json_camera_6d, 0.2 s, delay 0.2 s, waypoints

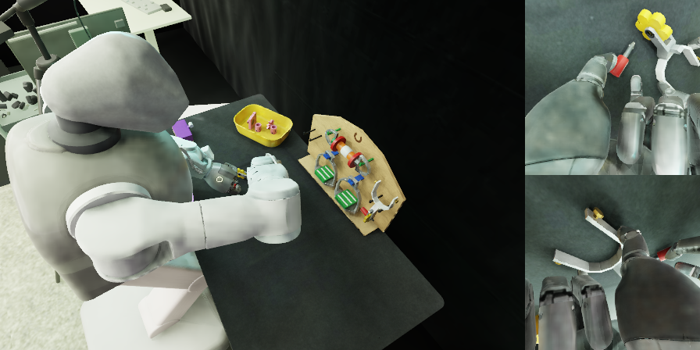R 6 34 1144, 0 64 77, -44 69 -57, 70, tips -59 -57 202, -58 -142 201, -27 -79 96, -7 -82 91, 12 -87 82. L -114 32 1124, 30 1 95, 89 35 -28, 34, tips -52 73 195, -51 116 195, -26 79 97, -7 82 92, 11 86 82. Camera 926, 0 -63 -78
{"right": {"position": [0.006, 0.034, 1.144], "rotation": [0.899, 0.338, -0.278, -0.438, 0.692, -0.575], "gripper": 0.070, "thumb": [-0.059, -0.057, 0.202], "index": [-0.058, -0.142, 0.201], "middle": [-0.027, -0.079, 0.096], "ring": [-0.007, -0.082, 0.091], "little": [0.012, -0.087, 0.082]}, "left": {"position": [-0.114, 0.032, 1.124], "rotation": [0.337, -0.936, -0.095, 0.893, 0.351, -0.283], "gripper": 0.034, "thumb": [-0.052, 0.073, 0.195], "index": [-0.051, 0.116, 0.195], "middle": [-0.026, 0.079, 0.097], "ring": [-0.007, 0.082, 0.092], "little": [0.011, 0.086, 0.082]}}

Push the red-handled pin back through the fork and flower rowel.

{"right": {"position": [0.005, 0.033, 1.145], "rotation": [0.903, 0.328, -0.278, -0.430, 0.697, -0.574], "gripper": 0.027, "thumb": [-0.059, -0.057, 0.202], "index": [-0.058, -0.142, 0.201], "middle": [-0.027, -0.079, 0.096], "ring": [-0.007, -0.082, 0.091], "little": [0.012, -0.087, 0.082]}, "left": {"position": [-0.115, 0.036, 1.123], "rotation": [0.344, -0.937, -0.069, 0.893, 0.348, -0.286], "gripper": 0.032, "thumb": [-0.052, 0.073, 0.196], "index": [-0.051, 0.116, 0.195], "middle": [-0.026, 0.079, 0.097], "ring": [-0.007, 0.082, 0.092], "little": [0.011, 0.086, 0.082]}}
